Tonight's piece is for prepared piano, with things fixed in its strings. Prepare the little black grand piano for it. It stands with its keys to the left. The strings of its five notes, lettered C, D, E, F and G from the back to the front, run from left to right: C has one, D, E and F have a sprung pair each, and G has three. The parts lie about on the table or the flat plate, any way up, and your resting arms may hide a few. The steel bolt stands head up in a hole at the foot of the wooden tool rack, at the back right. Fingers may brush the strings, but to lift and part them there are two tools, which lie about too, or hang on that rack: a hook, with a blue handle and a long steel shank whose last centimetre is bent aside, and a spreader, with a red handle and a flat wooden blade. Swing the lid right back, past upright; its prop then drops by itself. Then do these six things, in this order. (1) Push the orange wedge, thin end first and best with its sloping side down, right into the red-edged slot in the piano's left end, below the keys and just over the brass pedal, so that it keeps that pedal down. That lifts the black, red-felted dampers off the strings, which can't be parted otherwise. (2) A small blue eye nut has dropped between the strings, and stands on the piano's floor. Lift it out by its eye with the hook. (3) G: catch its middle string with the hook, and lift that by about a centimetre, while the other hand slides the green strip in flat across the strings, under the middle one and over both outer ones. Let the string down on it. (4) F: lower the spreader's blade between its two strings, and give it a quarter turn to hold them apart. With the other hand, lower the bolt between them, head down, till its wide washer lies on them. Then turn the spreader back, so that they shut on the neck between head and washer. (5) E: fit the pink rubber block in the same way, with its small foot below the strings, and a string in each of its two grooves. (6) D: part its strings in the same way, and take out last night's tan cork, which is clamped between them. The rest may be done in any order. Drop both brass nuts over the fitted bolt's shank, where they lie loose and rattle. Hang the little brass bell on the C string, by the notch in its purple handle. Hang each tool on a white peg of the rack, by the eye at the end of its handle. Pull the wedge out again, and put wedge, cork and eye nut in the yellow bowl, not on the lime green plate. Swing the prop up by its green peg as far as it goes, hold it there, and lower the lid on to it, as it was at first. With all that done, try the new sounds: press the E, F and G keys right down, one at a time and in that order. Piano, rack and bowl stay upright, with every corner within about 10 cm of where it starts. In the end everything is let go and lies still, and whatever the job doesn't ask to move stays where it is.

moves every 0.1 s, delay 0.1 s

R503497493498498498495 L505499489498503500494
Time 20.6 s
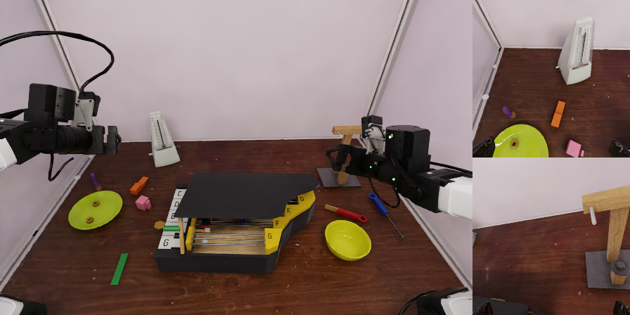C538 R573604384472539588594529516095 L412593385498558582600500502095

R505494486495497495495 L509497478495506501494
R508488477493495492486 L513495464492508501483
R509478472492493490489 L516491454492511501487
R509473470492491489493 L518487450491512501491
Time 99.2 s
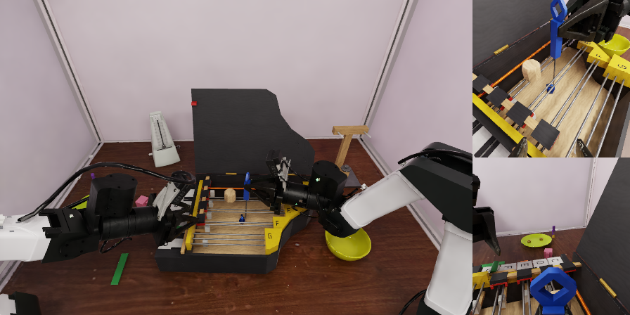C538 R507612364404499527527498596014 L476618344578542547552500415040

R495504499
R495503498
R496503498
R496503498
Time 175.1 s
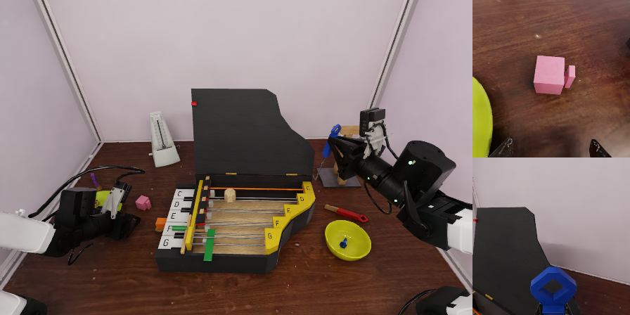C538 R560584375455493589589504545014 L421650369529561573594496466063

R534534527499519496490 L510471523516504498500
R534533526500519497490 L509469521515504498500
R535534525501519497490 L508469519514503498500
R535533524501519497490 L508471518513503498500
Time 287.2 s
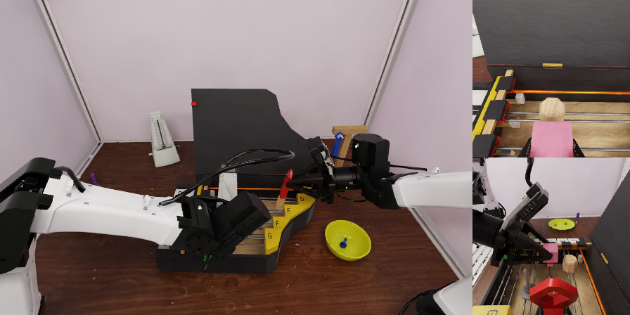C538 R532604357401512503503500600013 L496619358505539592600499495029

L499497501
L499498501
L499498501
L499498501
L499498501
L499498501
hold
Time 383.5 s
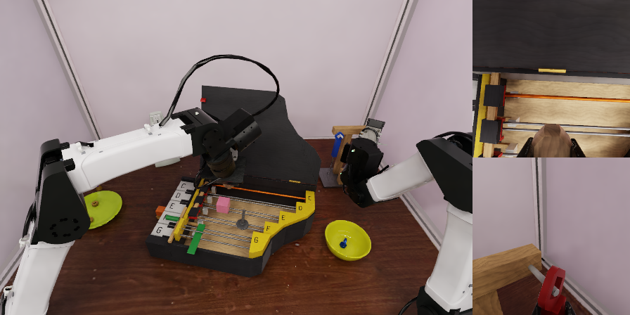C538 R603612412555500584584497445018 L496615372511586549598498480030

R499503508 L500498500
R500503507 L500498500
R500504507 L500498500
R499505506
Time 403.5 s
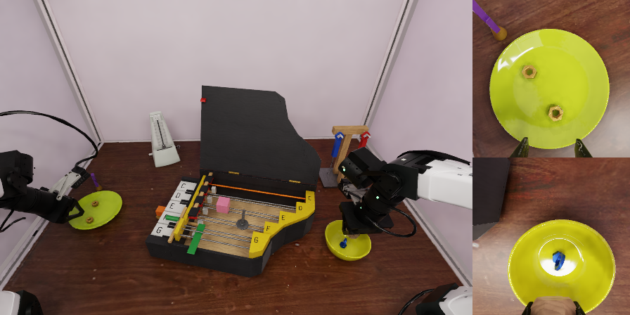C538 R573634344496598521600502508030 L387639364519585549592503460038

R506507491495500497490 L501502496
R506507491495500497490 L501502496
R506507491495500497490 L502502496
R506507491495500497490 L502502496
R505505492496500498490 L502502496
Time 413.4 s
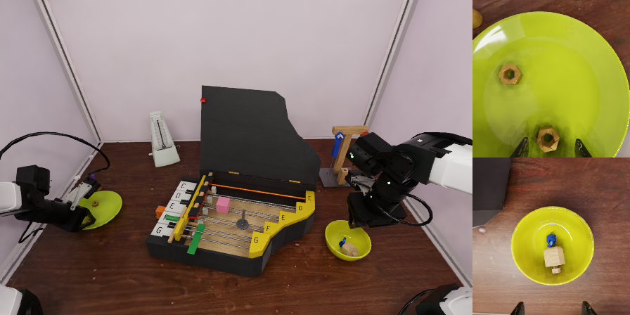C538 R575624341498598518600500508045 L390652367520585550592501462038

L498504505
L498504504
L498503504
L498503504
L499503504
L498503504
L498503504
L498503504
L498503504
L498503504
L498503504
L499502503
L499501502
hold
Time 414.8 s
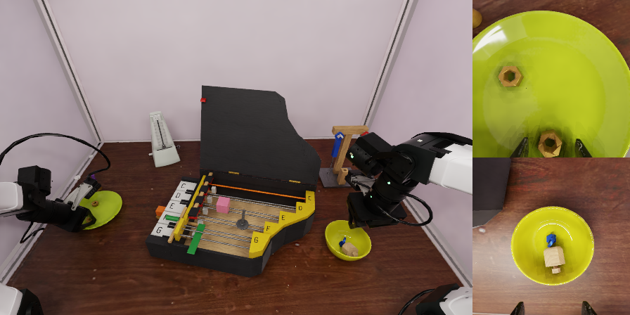C538 R575624341498598518600500508045 L389652367520584550592501462038

hold
hold
hold
L500500500500500500462
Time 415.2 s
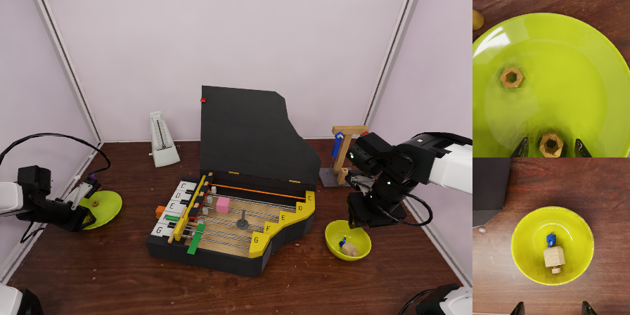C538 R575624341498598518600500508045 L389652368520584550592501462030

L500500500500500500462
L500501500500500500478
L500500500500500500483
L500500500500500500483
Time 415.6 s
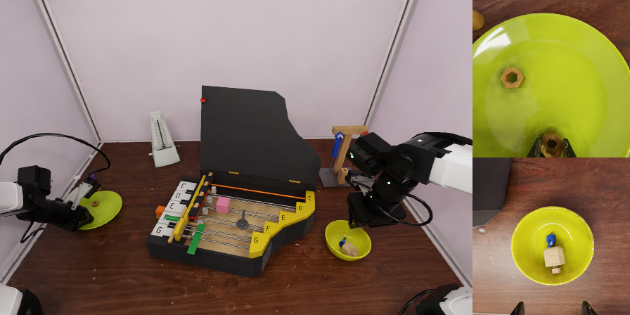C538 R575624341498598518600500508045 L389652367520585550593501462019

L500500500499500500483
L500493500
L500486500
L504471499
L508456498500501500490
L522452497501504500490
L533457495501505500490
L542470489498506500490
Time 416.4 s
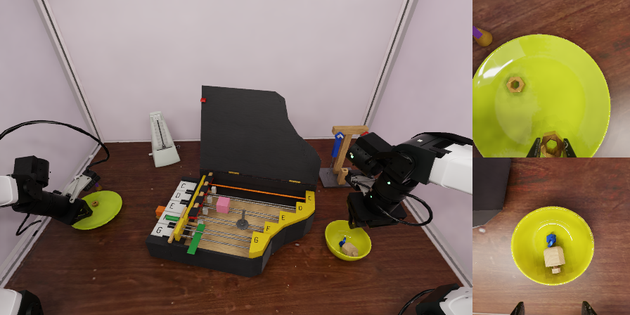C538 R575624341498598518600500508045 L394641368521583551591503459019

L543479486496505499490
L541478488497504500490
L539475490499504500490
L526477495
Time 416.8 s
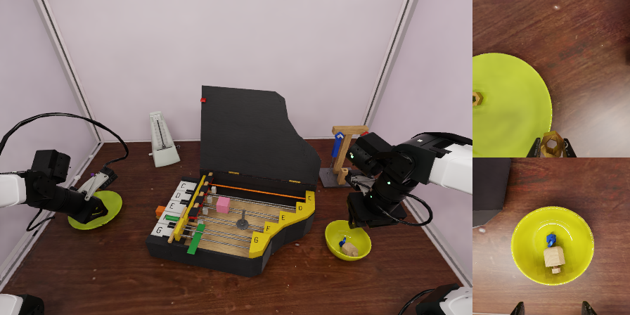C538 R575624341498598518600500508045 L411638363526585545586500449019

L525477496501501500490
L528477496501501500490
L537475494501503500490
L528476497502502500490
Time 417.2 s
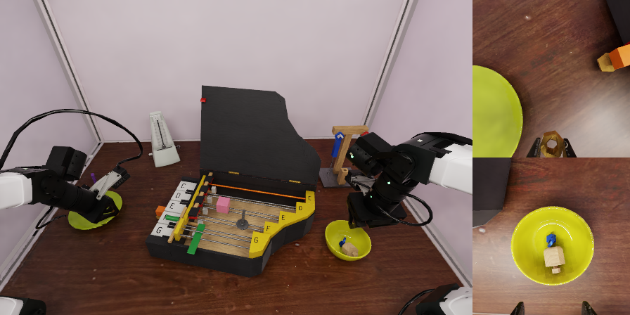C538 R575624341498598518600500508045 L420636361528586543584500445019

L526475497502501500490
L527475497502501500490
L536473495502503500490
L528476497502502500490
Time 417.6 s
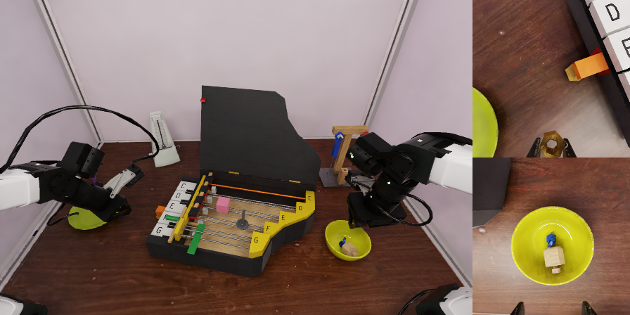C538 R575624341498598518600500508045 L432631359531585542580500440019

L526477497501501500490
L527479496500501500490
L536477494500503500490
L529481496
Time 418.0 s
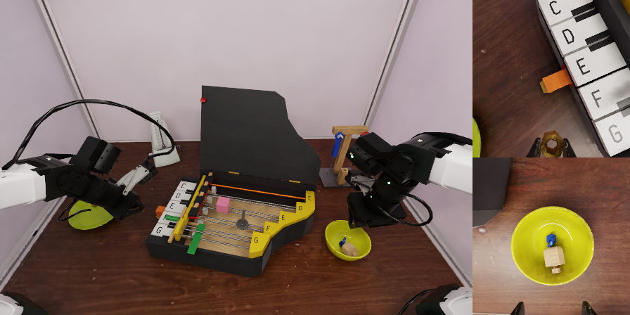C538 R575624341498598518600500508045 L443626357534585540577500436019

L528482496500502500490
L528482497500501501490
L536478495500503501490
L529480496
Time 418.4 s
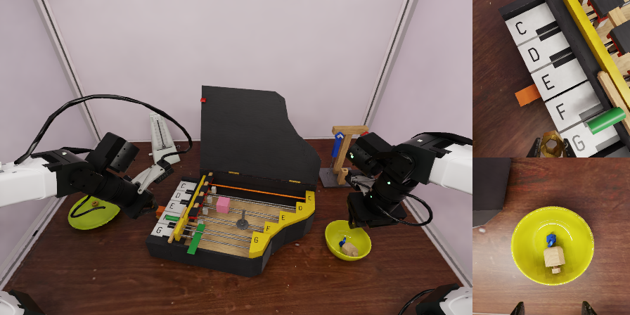C538 R575624341498598518600500508045 L453623355536585538573499432019

L527480497501502500490
L527481496500502501490
L537479494500504501490
L529481496501503500490
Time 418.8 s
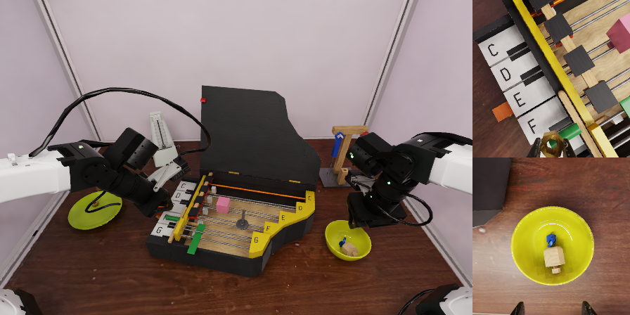C538 R575624341498598518600500508045 L464620353538586535569499428019

L528481496501502500490
L527481496500502501490
L537477495501504501490
L529480496501503500490
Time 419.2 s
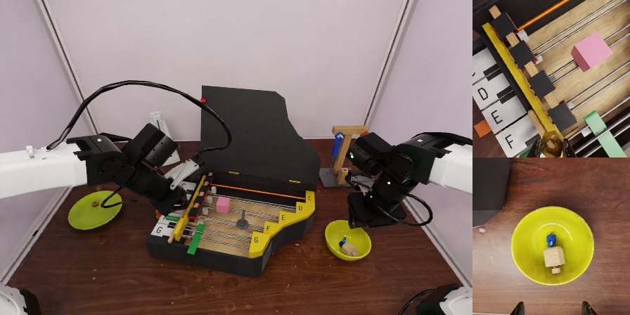C538 R575624341498598518600500508045 L473617352539586533566499425019

L527482495501503501490
L527482494500503501490
L536478494500504501490
L528481495501503500490
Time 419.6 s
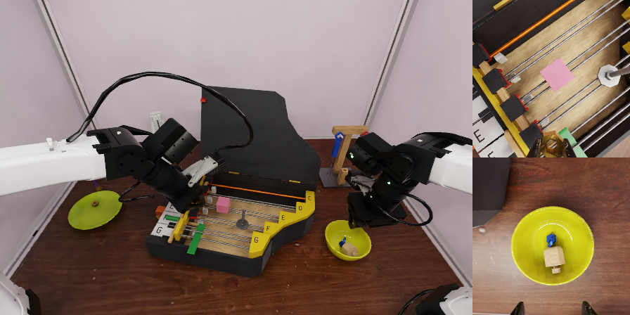C538 R575624341498598518600500508045 L484613350541586531562499422019

L526482494500503501490
L526482494500503502490
L533479494501504501490
L527482494501504501490
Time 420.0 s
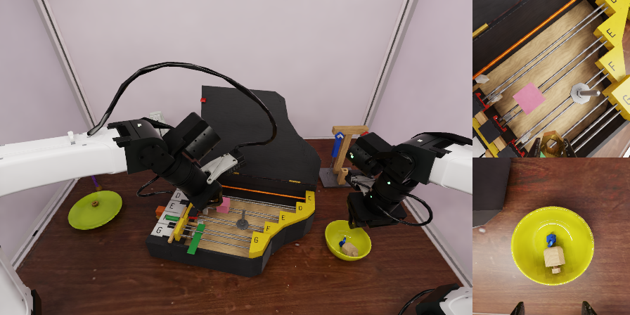C538 R575624341498598518600500508045 L495609349543586529558498419019

L520488494500503502490
L514491496500502502490
L515491497
L514493496501502501490
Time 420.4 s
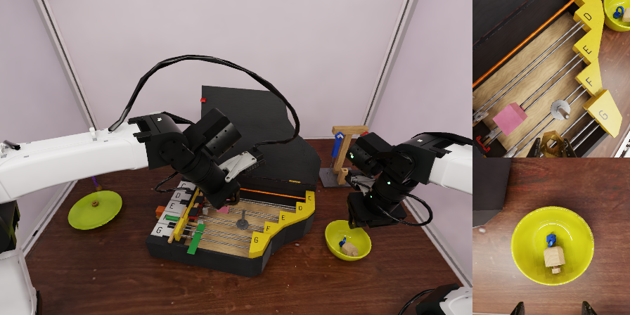C538 R575624341498598518600500508045 L502608347544586526555498416019

L511492497
L509491499501501500490
L505493501
L501496501
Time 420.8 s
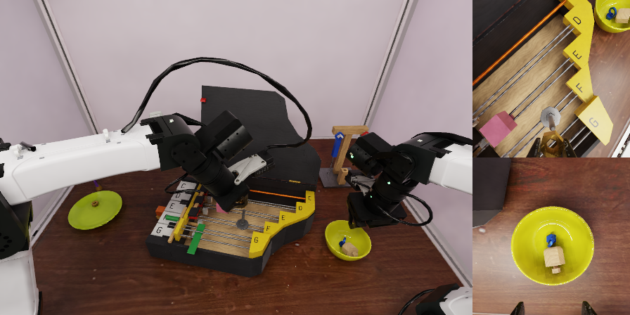C538 R575624341498598518600500508045 L505609346544586525553498415019

L500499501
L500501501
hold
hold
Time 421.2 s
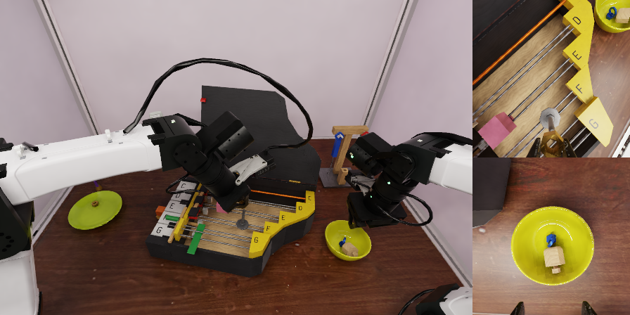C538 R575624341498598518600500508045 L505610346543587525553498415019

L501497502
L501496502
L501496501
L500497501
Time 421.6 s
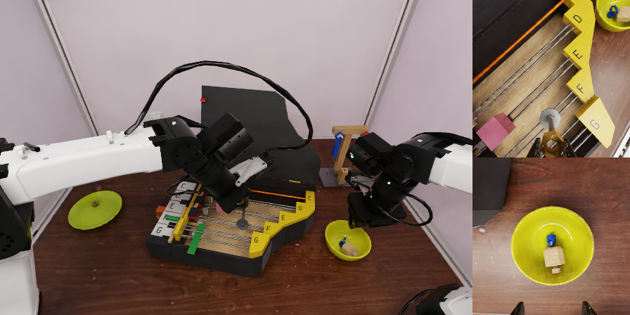C538 R575624341498598518600500508045 L505610346543587525553498415019

L499497501
L499497501
L499497500
L499496500
L499496501
L499496501
L499496500
L499496501
L499496500
L499496500
L499496501
L500498501
L501500501501500501490
L502502501
L503504500500500502490
L502504501
L502502501
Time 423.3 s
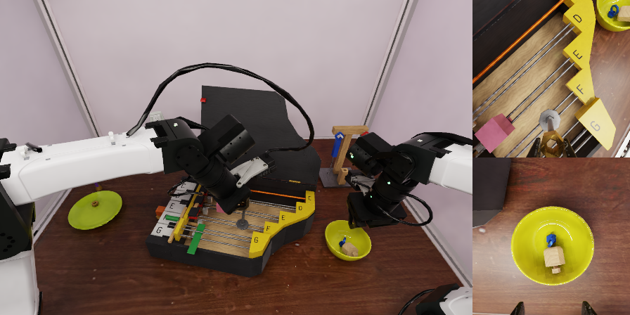C538 R575624341498598518600500508045 L506612346542587525553499415018

L501498502
L501495501
L501494501
L501495501
L501494501
L501494501
L501495502
L501494502
L501494501
L501494501
L501494502
L501495502
L500494501
L500494502
L501494502
L501494501
L501494501
L501494502
L501494502
L500494501
L501494501
L501495501
L500494502
L500494502
L501495501
L501495501
L501494501
L501494502
L501495502
L501494501
L501494501
L500494502
L500494502
L501494501
L501495501
L500494502
L501494502
L501495501
L501494501
L501494501
L500494502
L501494502
L501494501
L501494501
L500494502
L500494502
L501494501
L501494501
L500494502
L500494501
L501494501
L500495502
L500495502
L500494502
L501494501
L499498503
L498502504
L497504505
L497506506
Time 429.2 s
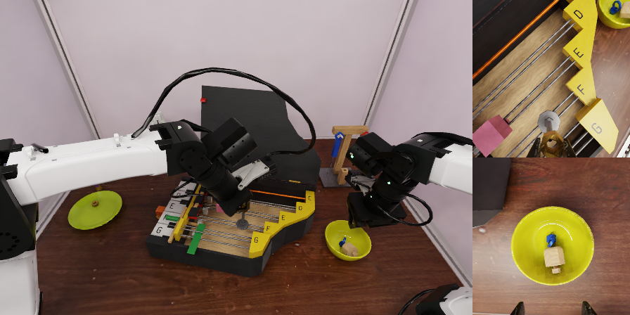C538 R575624341498598518600500508045 L506614346542588525553499415018

L497505506
L498503505
L499505504
L499505503
